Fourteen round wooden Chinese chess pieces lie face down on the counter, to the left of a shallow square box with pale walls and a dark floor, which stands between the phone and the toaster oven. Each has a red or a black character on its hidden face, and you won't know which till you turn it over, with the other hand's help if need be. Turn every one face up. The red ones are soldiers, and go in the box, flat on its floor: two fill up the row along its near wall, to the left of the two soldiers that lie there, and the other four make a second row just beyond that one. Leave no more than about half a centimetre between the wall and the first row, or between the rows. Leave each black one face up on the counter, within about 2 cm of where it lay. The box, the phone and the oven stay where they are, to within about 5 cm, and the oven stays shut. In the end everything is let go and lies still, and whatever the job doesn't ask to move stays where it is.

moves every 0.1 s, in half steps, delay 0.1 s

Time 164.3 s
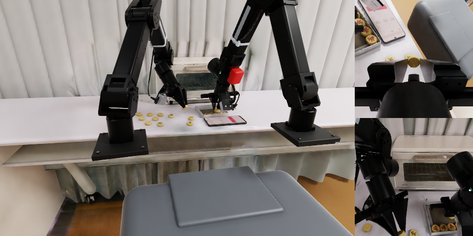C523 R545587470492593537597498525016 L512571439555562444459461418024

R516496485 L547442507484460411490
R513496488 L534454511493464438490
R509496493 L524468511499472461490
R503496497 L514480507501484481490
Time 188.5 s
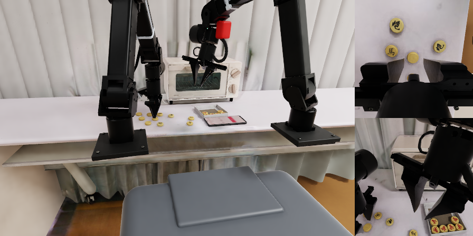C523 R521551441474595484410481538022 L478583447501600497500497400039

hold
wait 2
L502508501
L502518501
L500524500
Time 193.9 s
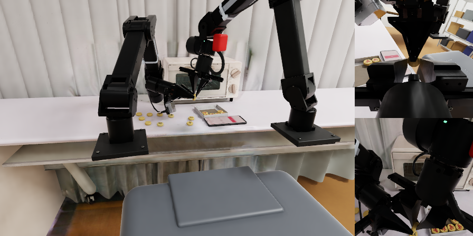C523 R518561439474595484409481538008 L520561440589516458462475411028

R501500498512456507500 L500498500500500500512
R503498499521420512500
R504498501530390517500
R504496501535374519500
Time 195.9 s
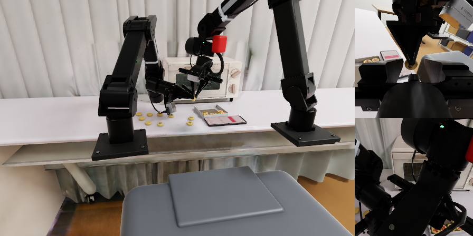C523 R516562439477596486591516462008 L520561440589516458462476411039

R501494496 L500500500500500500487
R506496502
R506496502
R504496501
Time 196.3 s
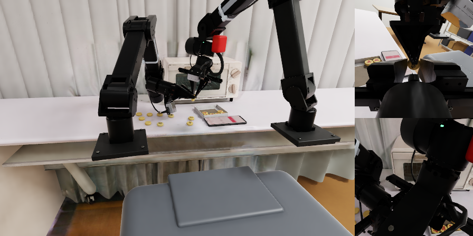C523 R516561439476596485591517463008 L521561441590516459463476410025

R504498501499502497515 L500502496497502501506
R502498501498502499515
R504482500497500501509 L500500500500500500490
R503468503 L499500502
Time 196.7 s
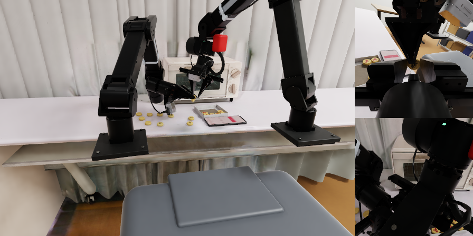C523 R517561439478596485591515462021 L520561440589516458462475411025

R509450505 L483508505506510513490
R512442502 L468516507508518524490
R510458497 L438532511516526549490
R505480493 L415542516524530568490
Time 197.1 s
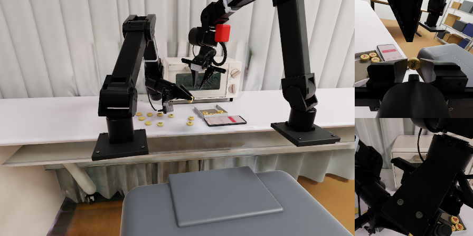C523 R519552441477596487591517462022 L517564440583527451457473414025

R499496491 L403550522535520590490
R496498492 L396556521541508598490
R496498494 L395560530552488602490
R496498494 L395560536559474601490
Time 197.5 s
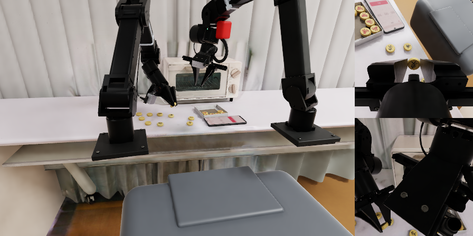C523 R520550441477596486591516462022 L498572442548574453463469412025

R496498494 L408554543562464585490
R495498496 L419550545562462570490
R497498497 L449548541545470544507
L471544538533480525500
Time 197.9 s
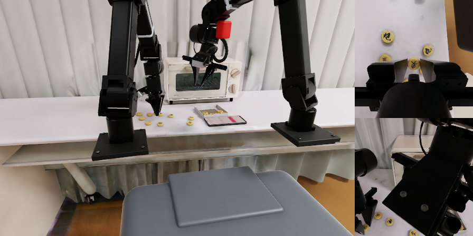C523 R520550441477596485591516462022 L481582444508599486492486401025

L488530532520490509500
L494518523513496505500
L497506520510500502500
L498502518508500503500
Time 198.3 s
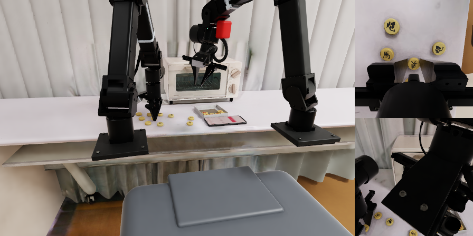C523 R520550440476596485591516462022 L479587446502600495499495400025

L498500516506500502500
L499498515506500502500
L497498514506500502500
L498498512506500502500
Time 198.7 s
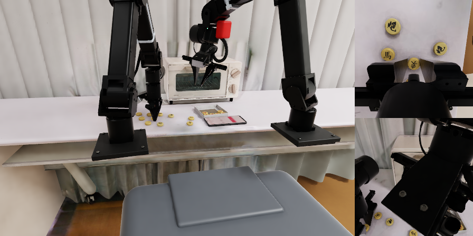C523 R520550440477596485591516462022 L479587447502600495499495400025

L498498512
L499498508
L500498504
hold
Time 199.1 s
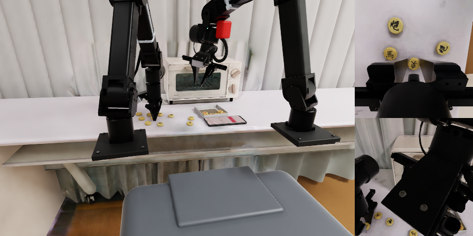C523 R520550440477596485591516462022 L478587448501600497499497400025

hold
hold
L499500502500500500515
L499500502500500500515
L500500500500500500510
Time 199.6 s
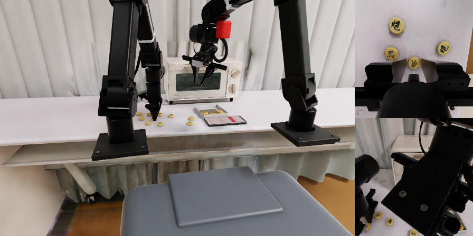C523 R520550440476596485591516462022 L478587448501600497499497400033

hold
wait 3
L500494500
L500488500
L497472503
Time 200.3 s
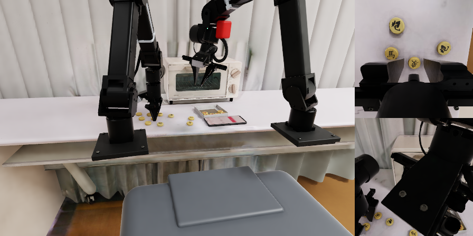C523 R520550440476596485591516462022 L478587448501600498499498400039

L495458509
L479468533
L464486551
L464510546
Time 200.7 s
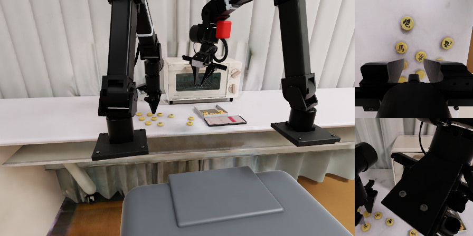C523 R520550440476596485591516462022 L476580454501600499500499400039

L474522531
L489518513
L497508503
hold
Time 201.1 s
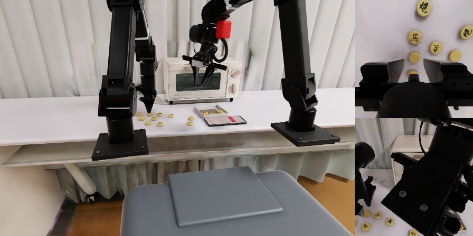C523 R520550440476596485591516462022 L472583460501600498500498400039

hold
hold
hold
hold
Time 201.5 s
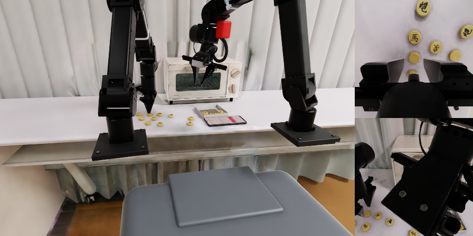C523 R520550440476596485591516462022 L472583459501600497499497400039

hold
L500510500
L500518500
L499522502
L500522504
L500514504503500499482
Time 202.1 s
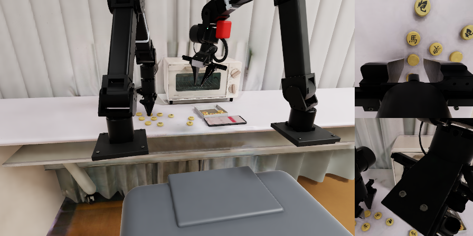C523 R520550440476596485591516462022 L472586459501600496499496400039

L501506503503500499482
L500502500500500500489
hold
hold
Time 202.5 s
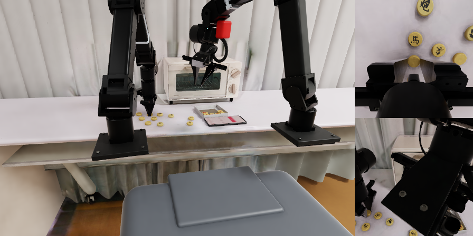C523 R520550440476596485591516462022 L472587460501600498499498400025

hold
L501494498500500500506
L501486498
L506464496498502495490
L510444497495504492490
L539440487479518471490
L564444472464528453490
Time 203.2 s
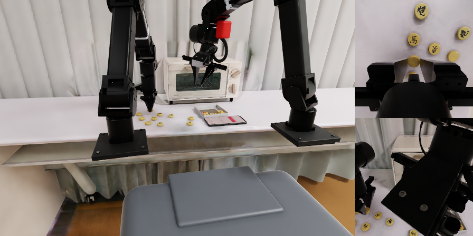C523 R520550440476596485591516462022 L474581459506600494496494400025

L595450452450534426490
L612452439441536410490
L622448436445524401490
L623442437450510398490
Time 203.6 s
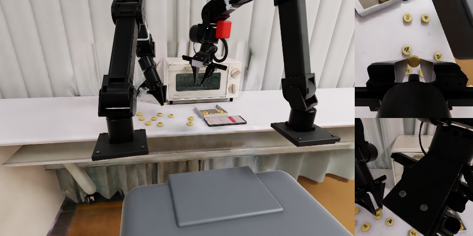C523 R520550440476596485591516462022 L491573453544581462469474408025

L623438445459492404490
L620438453465478410490
L593448468476472433490
L569458481483472453490
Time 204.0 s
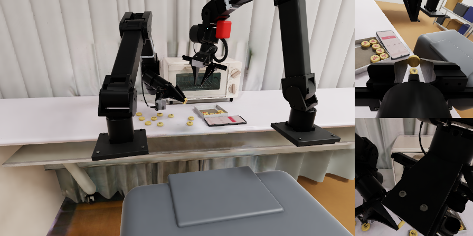C523 R520550440476596485591516462022 L513565442580533450457473414025

L538472495493482474490
L518482502497490486490
L506488502498494495490
L504492501496496499490
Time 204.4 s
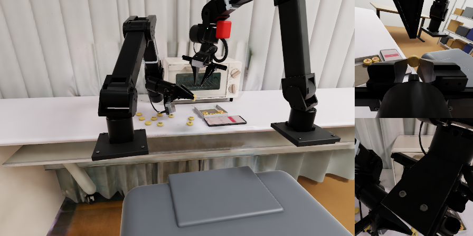C523 R520550440476596485591516462022 L520562440589517457461476411025

L503492503
L503490503
L503490503
L501492503
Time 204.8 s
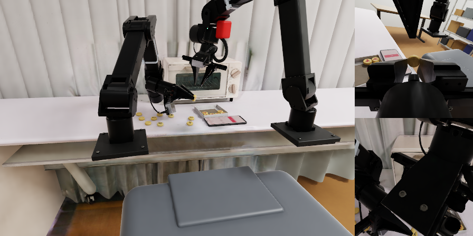C523 R520550440476596485591516462022 L520561440589517458462476411025

L502494501
hold
hold
hold
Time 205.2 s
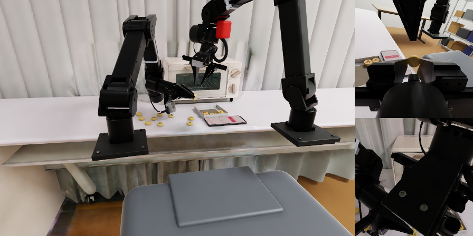C523 R520550440476596485591516462022 L520561440589516458463476411025

hold
R500500500501506503500 L500500500496500500490
R502500501500510504500 L497498501493498502490
R505494504499534519500 L494494504478492509490
R507490509498556533500 L490490509464486517490
R503484516490576550518 L486482516449478524490
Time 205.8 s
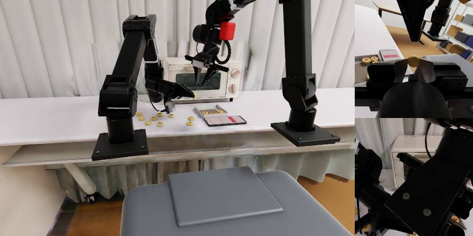C523 R521550440469594488584522451022 L520560440590515459466466412025

R497484520486586561518 L484478520438474528490
R490484522477584568509 L484480520430472528490
R483482524473576573500 L484480520428470527490
R478482524468564576500 L484480520426470526490
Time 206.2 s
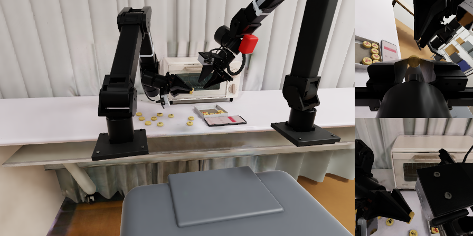C523 R523549441436576503538535414039 L517556443593516467487431429025

R476482525465554577500 L483478522425470524490
R471482526464540574500 L484480520424470521490
R469484525462530573500 L484480520425470519490
R469482521469518561500 L485482518435474514490
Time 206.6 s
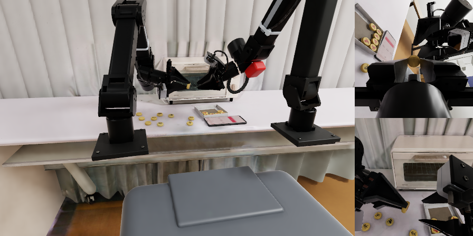C523 R519550444411544513494518402039 L513552445596517477509406467025

R470480519475510550500 L488486515445478512490
R468476516488504534500 L492492510463486508490
R468478512495502519500 L495496507479492505490
R464478510500502511500 L499500504490496503490
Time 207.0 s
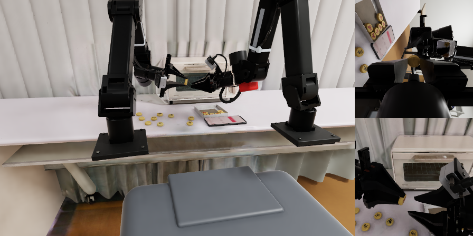C523 R514550447403522513486498401039 L511550446597518483518402498025

R466484511 L499500504
R477488511 L499500504500498500507
R488492510
R497496509
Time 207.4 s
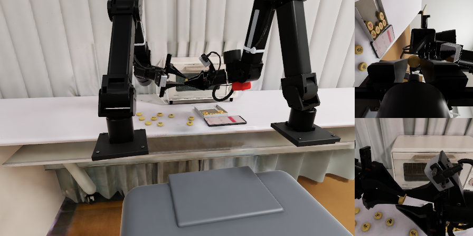C523 R508547447402519512487497401039 L511549446597518484519402501025

R500498506
R502498507502504501481
R502498507502504501481
R502498507502504501490
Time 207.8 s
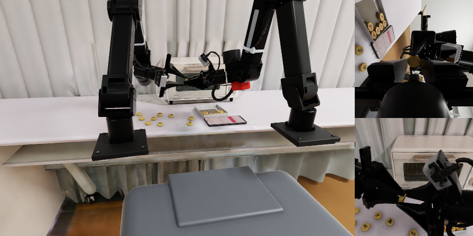C523 R508547448403519512487497401028 L511550447597518484519402500025

R500496504
R500496504
R500498504
R501498503502502501506 L500500500498500499515
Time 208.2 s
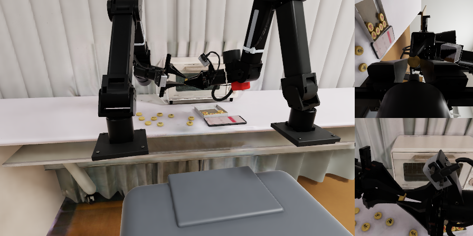C523 R508547448403519513486497401024 L511549447597518484518402500025

L501502498498500499515
L499502497500500500510
hold
hold
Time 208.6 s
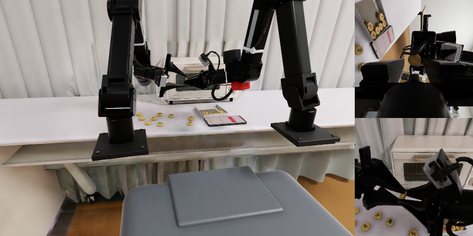C523 R508547449403518515485498401024 L511549447597518484518402501039

hold
hold
R505502498 L495500502
R509502499 L489498502
R517506500506500496490 L475502499505506504500
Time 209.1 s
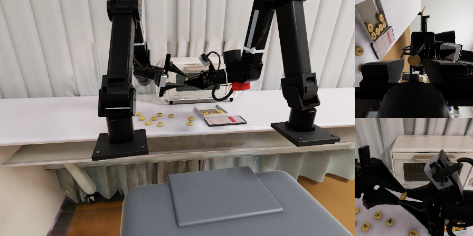C523 R508547448403518514485498401024 L510549447597518485518402499039

R525510501514502492490 L463506495507512509500
R531520507534504478490 L454524485528528521500
R532530516551506466490 L451538478545542529500
R536542524567504450490 L445556471560556539500
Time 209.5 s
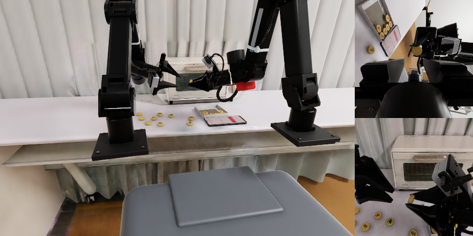C523 R513550449405524519484512402024 L503551448594528479525404485039

R541550528574500438490 L440564467568564546500
R543552529576490428490 L435568469573568550500
R543552529574484421490 L433568473574568553500
R543552527570472415490 L432570477572566554500
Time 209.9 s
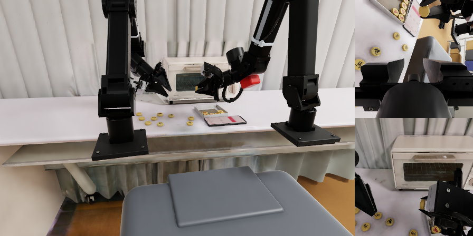C523 R520558453418547533500557418024 L492561443569564466533430437039

R544552525566464409490 L430570483569566555500
R544550525560452407490 L429568489566564558500
R543550522553444402490 L428566493563560561500
R543550522545434401490 L438564501552548555500
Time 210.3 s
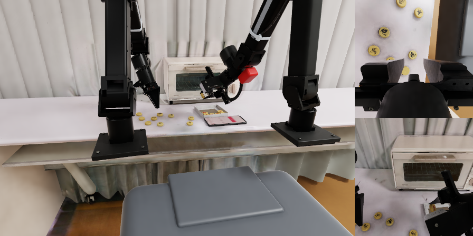C523 R527567458443572541553570452024 L481573437530593477518471406039

R544552518536430398490 L448560508542538548500
R545550517525424403490 L465544515529524530500
R544548514518422406490 L478528520519512518500
R537538509510436427490 L488512521514506509500
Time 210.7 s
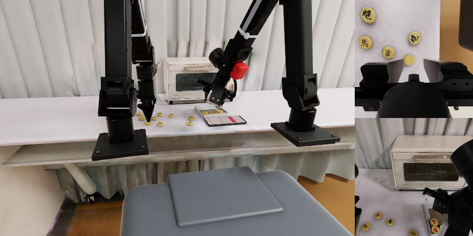C523 R534576463474588540596529499024 L474582435505600493501493400039

R526528503504450444490 L491504514508502507500
R515514499499472468490 L492500510506502507500
R510506497499486485490 L492500510504502506500
R506504496498496493490 L492498510505502504500
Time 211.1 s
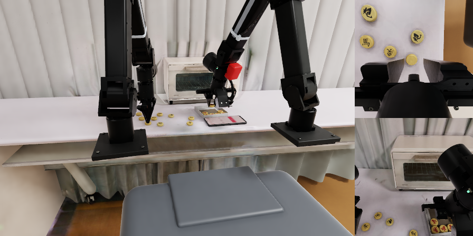C523 R538580464490592538597500525024 L473583436503600495500495400039

R506504496 L494498511505502504500
R506504496 L495500507
R504504495 L496500505
R501502496 L499498504
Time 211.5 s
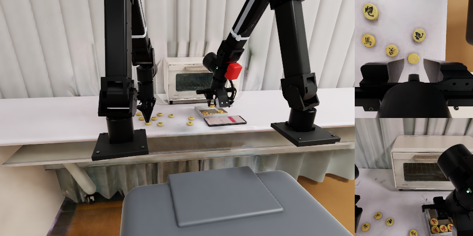C523 R539580464491592538597499526024 L473583437502600497500497400039

hold
hold
hold
hold
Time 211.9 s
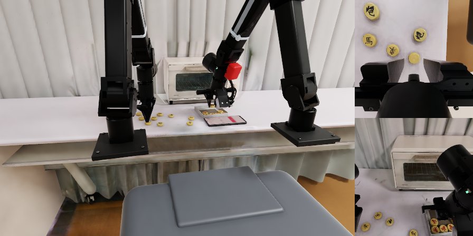C523 R539581464492592538596498526024 L473583437501600498499498400039

R500504500 L500508500
R500508500 L500518500
R500520500 L500524500
R501530498 L500524500
R501526498500498500507 L500516500
R500516500 L500508500
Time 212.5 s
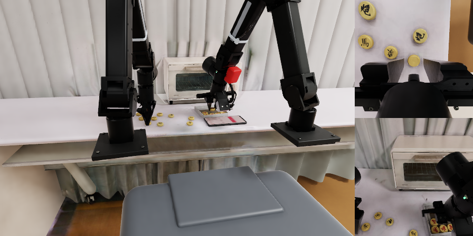C523 R539585463492593537596498526024 L473587437501600497499497400039

R497506501502500501514 L500504500500500500482
R497504501501500503507 L500502500500500500482
L501502498500500500489
L499502497
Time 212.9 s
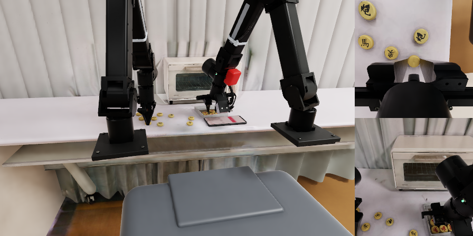C523 R539586464492592537596497527033 L473587437501600498499498400025

L499502497
hold
L501502498498500499506
R500500506
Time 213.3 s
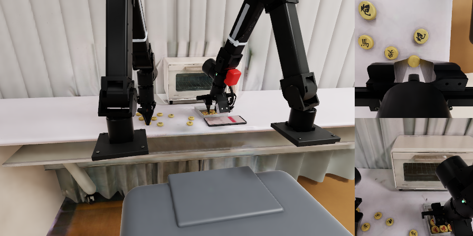C523 R539586464492592538596498527031 L473587437501600498499498400025

R497500514
R492498527 L500488500500500500490
R490496533 L500476500
R494498521 L511454500492504493490
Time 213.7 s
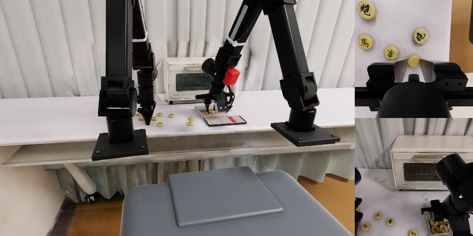C523 R538586468491592538596498527031 L473586437501600498499498400025

R499500508 L523440502485510484490
R500502500499500497484 L558440500467524458490
R500500500499500497484 L582448496451534437490
R501500496500500500491 L608450491444534415490
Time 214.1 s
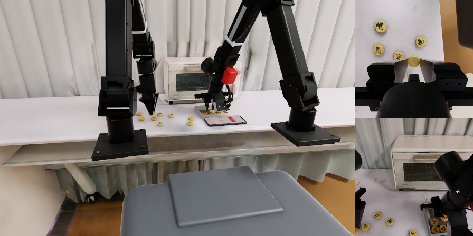C523 R538586470491592538596498527021 L479577440516597485488486402025

R502498490 L618446486442530402490
R505498487 L623438490449512396490
R506496489 L624434493453498395490
R510496489 L615434500462482407490
